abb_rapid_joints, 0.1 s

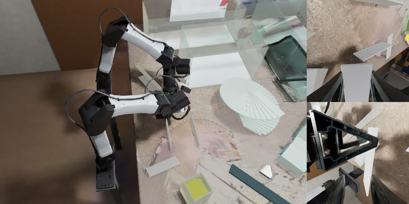R joints 19 90 62 -44 -42 27, 272 -17 139, 1 71 -70, -1 -70 -71, 41. L joints -19 107 75 -47 37 -22, 321 13 89, -6 -62 -78, 1 -79 62, 42. Camera 159 -673 1082, 7 58 -81, 99 -12 0
T_ROB_R: MoveAbsJ [18.9,89.5,62.4,-44.4,-42.4,26.6], vmax, fine, tool0;
T_ROB_R: g_MoveTo 40.8;
T_ROB_L: MoveAbsJ [-18.7,106.5,74.6,-47.2,37.0,-21.8], vmax, fine, tool0;
T_ROB_L: g_MoveTo 41.9;

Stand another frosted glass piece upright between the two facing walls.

T_ROB_R: MoveAbsJ [19.9,91.2,61.9,-43.2,-41.2,28.3], vmax, fine, tool0;
T_ROB_R: g_MoveTo 39.6;
T_ROB_L: MoveAbsJ [-17.9,103.1,73.8,-45.5,42.4,-23.8], vmax, fine, tool0;
T_ROB_L: g_MoveTo 30.7;
